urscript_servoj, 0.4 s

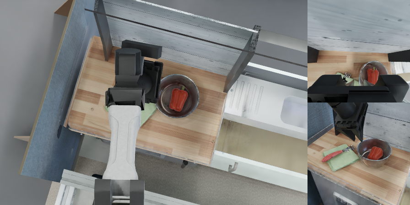R joints 14 88 57 -31 20 5, 327 26 69, 51 -22 -83, -1 -97 25, 29. Camera 58 -47 1422, 17 4 -98, 26 -97 0
servoj([0.2430, 1.5331, 0.9990, -0.5462, 0.3446, 0.0924])
rq_move(155)

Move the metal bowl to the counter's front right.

servoj([0.1920, 1.6240, 0.9509, -0.4192, 0.3198, 0.0451])
rq_move(159)
